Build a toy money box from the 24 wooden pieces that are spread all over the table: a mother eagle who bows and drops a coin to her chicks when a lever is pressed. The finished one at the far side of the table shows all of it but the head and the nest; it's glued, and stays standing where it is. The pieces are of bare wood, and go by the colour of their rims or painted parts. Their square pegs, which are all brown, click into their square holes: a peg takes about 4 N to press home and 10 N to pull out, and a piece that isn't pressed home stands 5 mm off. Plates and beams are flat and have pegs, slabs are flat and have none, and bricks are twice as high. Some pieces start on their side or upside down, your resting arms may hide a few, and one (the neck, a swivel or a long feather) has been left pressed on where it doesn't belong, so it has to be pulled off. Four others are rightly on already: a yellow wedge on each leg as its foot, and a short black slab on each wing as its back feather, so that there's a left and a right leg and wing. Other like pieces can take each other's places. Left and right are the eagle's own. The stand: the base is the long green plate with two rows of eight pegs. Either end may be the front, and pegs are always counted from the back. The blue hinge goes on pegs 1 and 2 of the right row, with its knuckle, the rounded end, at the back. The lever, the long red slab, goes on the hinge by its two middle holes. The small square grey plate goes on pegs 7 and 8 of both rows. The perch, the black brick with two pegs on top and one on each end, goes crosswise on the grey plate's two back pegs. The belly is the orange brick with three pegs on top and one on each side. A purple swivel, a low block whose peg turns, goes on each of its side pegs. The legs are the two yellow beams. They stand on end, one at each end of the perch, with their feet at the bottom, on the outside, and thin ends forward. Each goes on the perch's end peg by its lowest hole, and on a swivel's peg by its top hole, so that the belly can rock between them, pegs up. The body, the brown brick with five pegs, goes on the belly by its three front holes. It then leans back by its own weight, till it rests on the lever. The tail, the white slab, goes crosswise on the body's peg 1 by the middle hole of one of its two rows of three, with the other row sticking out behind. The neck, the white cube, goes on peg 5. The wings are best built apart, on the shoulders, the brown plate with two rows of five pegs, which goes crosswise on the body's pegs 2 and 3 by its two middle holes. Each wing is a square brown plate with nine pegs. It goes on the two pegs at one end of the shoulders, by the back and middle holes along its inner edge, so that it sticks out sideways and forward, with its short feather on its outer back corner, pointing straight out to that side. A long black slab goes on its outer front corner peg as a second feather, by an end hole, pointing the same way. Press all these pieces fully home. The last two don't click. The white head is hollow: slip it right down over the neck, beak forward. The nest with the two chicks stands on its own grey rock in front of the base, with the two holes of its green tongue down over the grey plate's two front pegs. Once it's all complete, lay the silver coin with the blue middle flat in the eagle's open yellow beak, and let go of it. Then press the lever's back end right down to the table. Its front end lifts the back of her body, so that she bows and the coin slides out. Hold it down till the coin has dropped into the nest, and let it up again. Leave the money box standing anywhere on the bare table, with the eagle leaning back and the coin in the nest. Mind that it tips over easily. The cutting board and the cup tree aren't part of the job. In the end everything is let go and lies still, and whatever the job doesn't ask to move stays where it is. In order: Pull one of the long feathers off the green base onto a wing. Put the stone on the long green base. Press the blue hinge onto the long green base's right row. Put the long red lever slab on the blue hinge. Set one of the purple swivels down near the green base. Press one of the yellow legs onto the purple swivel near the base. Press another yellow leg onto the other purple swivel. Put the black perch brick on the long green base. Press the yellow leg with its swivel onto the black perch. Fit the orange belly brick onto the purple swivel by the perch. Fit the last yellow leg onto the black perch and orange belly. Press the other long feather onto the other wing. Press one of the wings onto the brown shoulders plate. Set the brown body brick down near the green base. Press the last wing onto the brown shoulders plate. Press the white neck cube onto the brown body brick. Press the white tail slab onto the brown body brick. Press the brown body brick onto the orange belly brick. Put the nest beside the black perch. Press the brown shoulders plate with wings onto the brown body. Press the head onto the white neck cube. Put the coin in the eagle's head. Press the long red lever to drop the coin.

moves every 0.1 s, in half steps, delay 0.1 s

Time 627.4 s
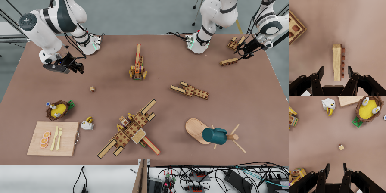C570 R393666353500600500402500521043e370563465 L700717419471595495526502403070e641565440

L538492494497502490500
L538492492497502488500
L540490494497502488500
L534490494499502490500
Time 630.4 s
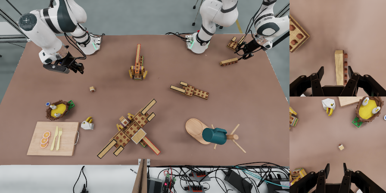C570 R393666353500600500402500521043e370563465 L703720422477597501522506403070e645565444

L492550466484492503500
L490544463486492505500
L488540465488494503500
L490536467492494504500
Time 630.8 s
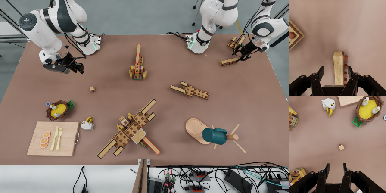C570 R393666353500600500402500521043e370563465 L702725421476597497523503403070e654567454

L493532472494496502500
L495530476494496500500
L497530476494496500500
L495530478494496500500
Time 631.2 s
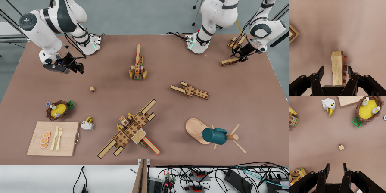C570 R393666353500600500402500521043e370563465 L701728420475597496524502403070e659569458

L495526478494496502500
L495522478494496502500
L497518478496496502500
L499516478496496500500
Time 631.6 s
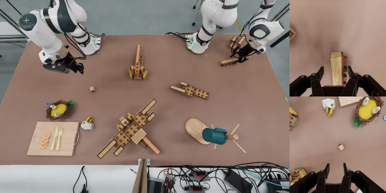C570 R393666353500600500402500521043e370563465 L700730420475597496524502403070e661569460

L499514478496496500500
L501514478496496500500
L499514480496496502500
L499510484496496502500
